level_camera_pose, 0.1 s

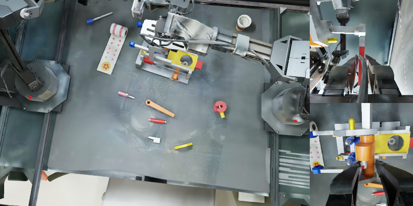R 40 723 326, 2 97 25, 94 7 -32, 23. L 59 669 441, 95 -7 -30, 30 -3 95, 9. Camera 919, 1 98 19, 100 -1 0
R510681332502597525594507468023 L515667360595493470530497595009

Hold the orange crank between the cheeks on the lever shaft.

R510680332501597525594507468018 L516668361595499470530499595000
